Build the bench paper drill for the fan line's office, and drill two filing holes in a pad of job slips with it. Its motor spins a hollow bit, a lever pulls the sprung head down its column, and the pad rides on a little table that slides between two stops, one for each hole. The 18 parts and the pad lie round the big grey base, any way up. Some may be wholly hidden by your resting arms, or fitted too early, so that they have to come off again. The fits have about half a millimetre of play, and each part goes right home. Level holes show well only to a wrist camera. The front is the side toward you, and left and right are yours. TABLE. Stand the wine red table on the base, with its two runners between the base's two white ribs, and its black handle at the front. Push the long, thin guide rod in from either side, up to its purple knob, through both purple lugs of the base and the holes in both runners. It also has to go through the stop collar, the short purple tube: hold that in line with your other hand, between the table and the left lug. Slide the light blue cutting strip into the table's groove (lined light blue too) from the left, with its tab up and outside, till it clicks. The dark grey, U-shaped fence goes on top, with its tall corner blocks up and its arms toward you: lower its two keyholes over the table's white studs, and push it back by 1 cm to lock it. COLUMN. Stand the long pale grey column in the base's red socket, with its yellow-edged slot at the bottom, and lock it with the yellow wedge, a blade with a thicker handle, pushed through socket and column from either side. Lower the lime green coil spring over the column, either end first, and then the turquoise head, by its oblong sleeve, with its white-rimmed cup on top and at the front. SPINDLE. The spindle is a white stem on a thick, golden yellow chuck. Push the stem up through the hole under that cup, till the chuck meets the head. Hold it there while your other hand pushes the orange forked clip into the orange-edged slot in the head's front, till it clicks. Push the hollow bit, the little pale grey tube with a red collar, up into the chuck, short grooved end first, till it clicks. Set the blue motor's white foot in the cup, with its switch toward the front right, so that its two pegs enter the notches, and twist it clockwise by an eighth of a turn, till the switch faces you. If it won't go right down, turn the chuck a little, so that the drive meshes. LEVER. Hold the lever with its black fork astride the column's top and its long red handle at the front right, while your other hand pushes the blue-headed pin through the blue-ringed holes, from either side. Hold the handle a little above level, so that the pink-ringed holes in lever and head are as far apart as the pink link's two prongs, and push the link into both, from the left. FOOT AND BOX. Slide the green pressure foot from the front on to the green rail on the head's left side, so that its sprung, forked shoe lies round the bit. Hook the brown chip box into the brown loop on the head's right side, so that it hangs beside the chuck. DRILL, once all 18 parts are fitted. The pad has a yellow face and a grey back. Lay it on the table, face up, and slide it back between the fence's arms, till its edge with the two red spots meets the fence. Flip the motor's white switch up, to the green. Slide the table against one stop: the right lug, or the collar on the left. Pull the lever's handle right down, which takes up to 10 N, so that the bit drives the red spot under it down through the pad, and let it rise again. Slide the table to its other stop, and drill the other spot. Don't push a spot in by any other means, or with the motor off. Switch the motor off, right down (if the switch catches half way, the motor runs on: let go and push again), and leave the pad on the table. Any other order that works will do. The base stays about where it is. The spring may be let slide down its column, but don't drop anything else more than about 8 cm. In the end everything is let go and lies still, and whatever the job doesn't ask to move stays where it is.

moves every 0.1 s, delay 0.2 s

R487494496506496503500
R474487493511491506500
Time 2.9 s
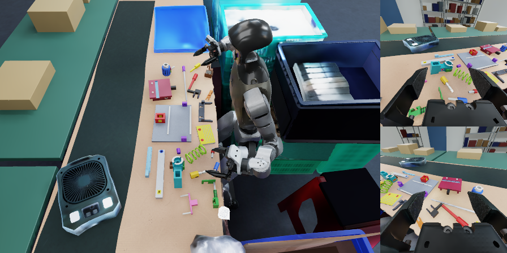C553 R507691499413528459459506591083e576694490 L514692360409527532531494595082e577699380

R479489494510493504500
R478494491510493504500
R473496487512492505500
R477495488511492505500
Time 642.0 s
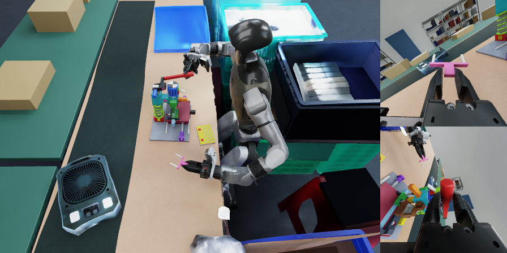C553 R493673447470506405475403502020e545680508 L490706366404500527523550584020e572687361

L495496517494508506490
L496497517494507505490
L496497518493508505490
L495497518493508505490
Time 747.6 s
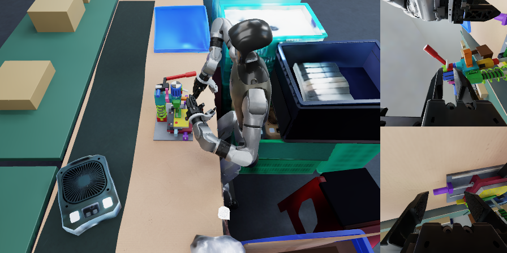C553 R501721467457589485492480402069e533652509 L497686433471484594456590501018e546695365

L498499499
L498499499
hold
hold
hold
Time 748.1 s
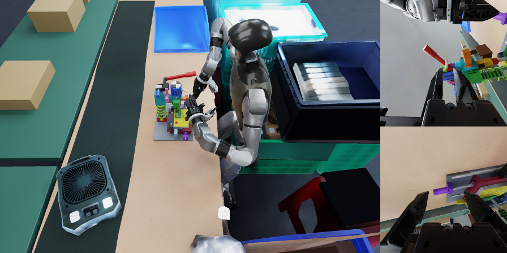C553 R501721467457589485492480402069e533652509 L497686433470484594456590501018e546695365

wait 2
L499498504
L498498508
L498498510
L499499509
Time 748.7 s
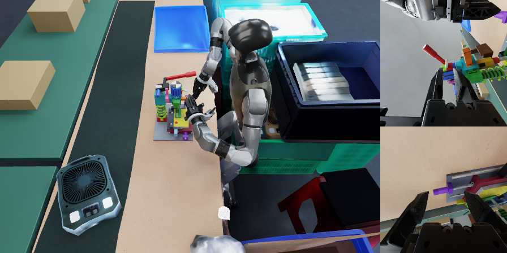C553 R501721467457589485492480402069e533652509 L496685434470484594456590501018e546695366

L499499508
L499499508
L500499507
L500500506
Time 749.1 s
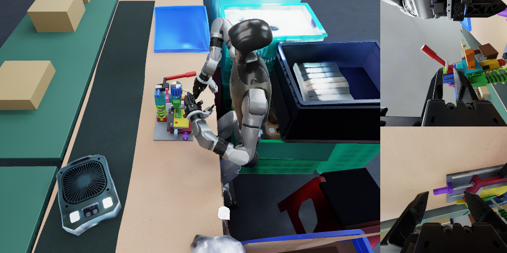C553 R501721467457589485492480402069e533652509 L495685437470484594455590501018e544696367

L500500506
L500499506
L499500506500501499500
L499500506
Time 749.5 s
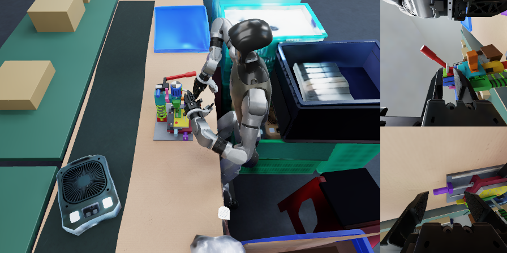C553 R501721467457589485492480402069e533652509 L495684439470484594456590501018e543697368

L499500506
L500500506
L499499506
L499499506
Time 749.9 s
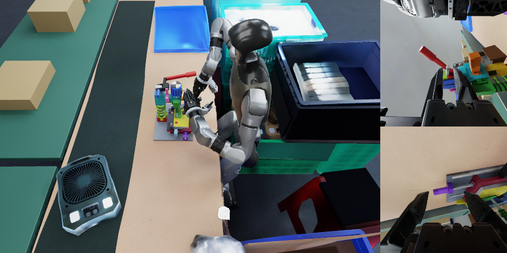C553 R501721467457589485492480402069e533652509 L494684440470484594456590502018e542697370

L499500506
L500500505
L500501503
hold
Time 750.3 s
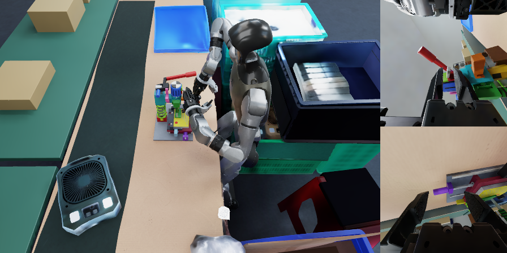C553 R501721467457589485492480402069e533652509 L494683442470483594456590502018e541698371

L501500501499501500482
L501500501499501500482
L501501501499500500494
L500502501500500500495
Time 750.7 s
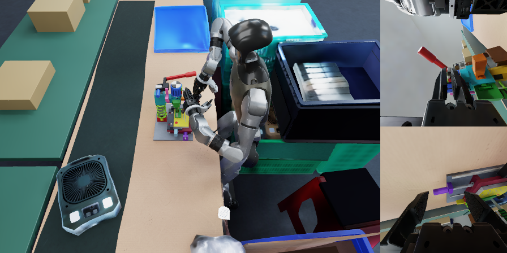C553 R501721467457589485492480402069e533652509 L494683442471484594456590502005e540698371

L501502501500500500495
L501502501499500500495
hold
hold
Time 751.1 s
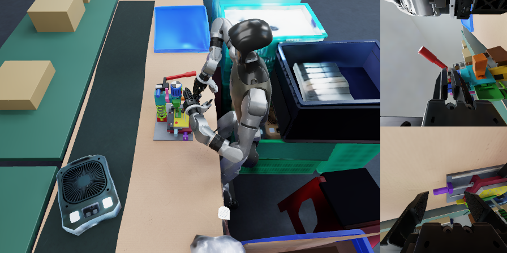C553 R501721467457589485492480402069e533652509 L494683443471483594456590502005e540698371

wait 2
L501500500500501492495
L502498500499501484495
L503497500500501478495
L505492500502502478495
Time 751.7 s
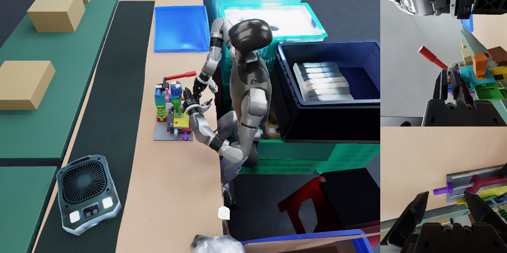C553 R501721467457589485492480402069e533652509 L493684443468488594463593499006e540697371

L504491501502502478495
L504491501502502477495
L503491501502502477495
L503491500503501477495
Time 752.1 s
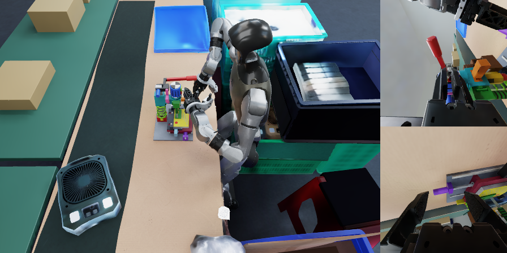C553 R501721467457589485492480402069e533652509 L493683443466498594489599498006e540697370

L503491500503501478495
L503490500502501478495
L502491501502501478495
L501491501502501477495
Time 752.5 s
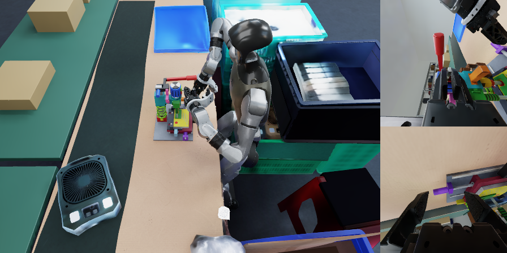C553 R501721467457589485492480402069e533652509 L494682442466507594516599499006e539696369

L501491501502501477495
L501491501502501477494
L502492500502501485495
L502493500502501493494
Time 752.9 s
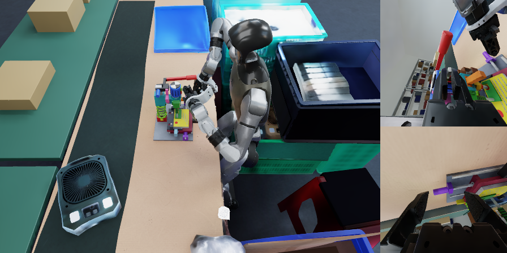C553 R501721467457589485492480402069e533652509 L493681443469516594542591498006e536694369

L502494500
L501495500
L501495500
L501495500
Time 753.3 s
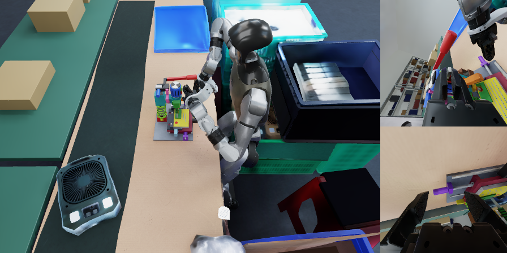C553 R501721467457589485492480402069e533652509 L493680443470517594548588499006e535694369

L501495501
L501496501
L501497501
L501497501
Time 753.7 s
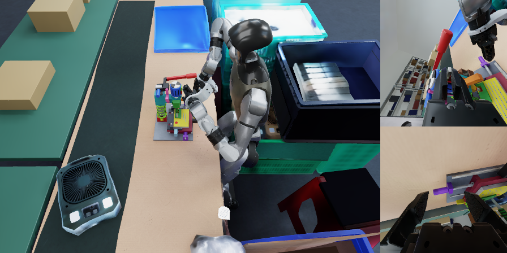C553 R501721467457589485492480402069e533652509 L493680442470517594548588499006e535694369

L501498501
L500498501
L500498500
hold
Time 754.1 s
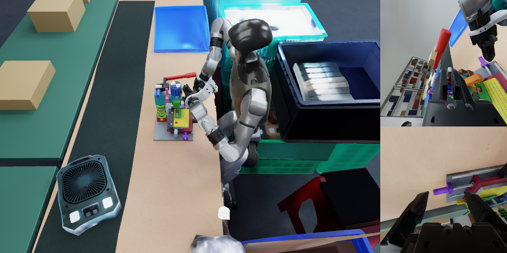C553 R501721467457589485492480402069e533652509 L494679442470517594548588499006e535694369

hold
hold
hold
L500499500501500501514
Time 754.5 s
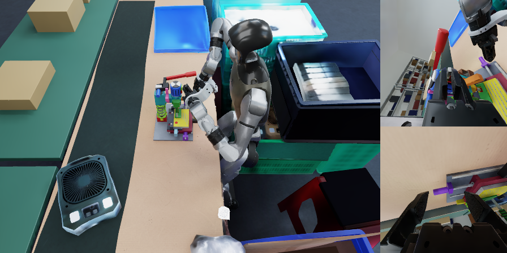C553 R501721467457589485492480402069e533652509 L494679442470517594548588500006e535694369

L500500500501500500513
L499500495500499500509
L498504490498498498500
L500504488498498498500
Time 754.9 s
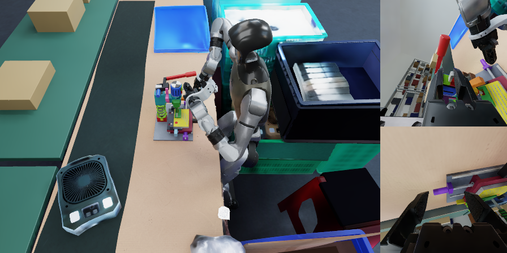C553 R501721467457589485492480402069e533652509 L495677443472513595546589501018e536694369

L502502489
L501502489
L500502491
L500503492498499499527
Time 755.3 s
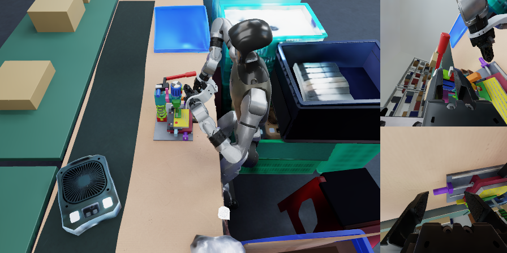C553 R501721467457589485492480402069e533652509 L495677439471514595546589501018e537693367

L500503492498499499527
L500504492498499499514
L500504493
L500504493
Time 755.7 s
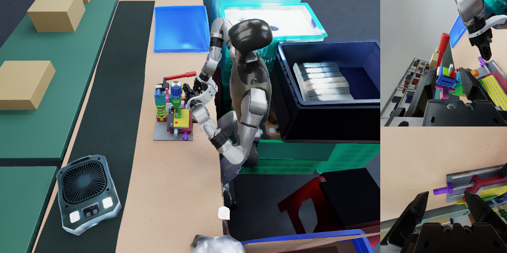C553 R501721467457589485492480402069e533652509 L496677437471514595546589501044e539692366

L500504492
L500503492
L500503493
L500503493
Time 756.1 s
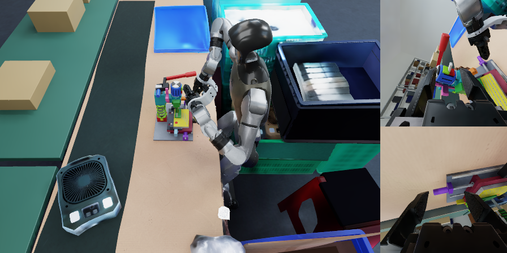C553 R501721467457589485492480402069e533652509 L497676435471514595546589501044e540692364

L500504493
L499504492
L499504492
L499504494
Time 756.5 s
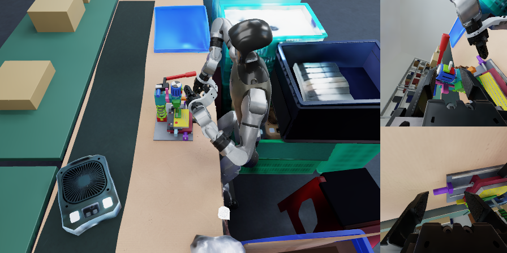C553 R501721467457589485492480402069e533652509 L497676434472514595545589501044e541692363

L498505495499499498500
L497506497499499497500
L497506497498498497500
L497506497498498497500
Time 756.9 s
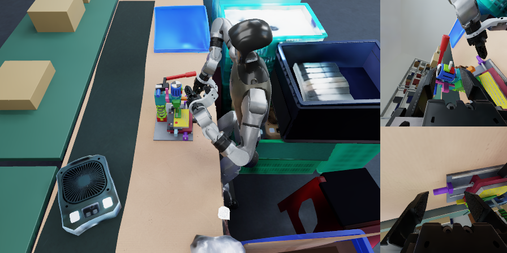C553 R501721467457589485492480402069e533652509 L498675433472513595545589501044e542691363

L497506497498498498500
L498504498
L498503499
L498502499
